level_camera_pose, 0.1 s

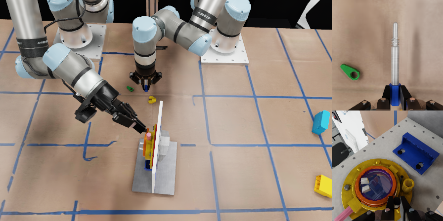R -41 590 270, 76 42 -49, 6 71 70, 11. L -43 769 551, 0 100 -3, 100 0 6, 16. Camera 814, 5 87 49, 100 -6 0
R490647317576542451506571570011 L489692388500600497600500506016

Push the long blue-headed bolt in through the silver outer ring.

R490647318576542451506571570000 L489692387500600497600501506000
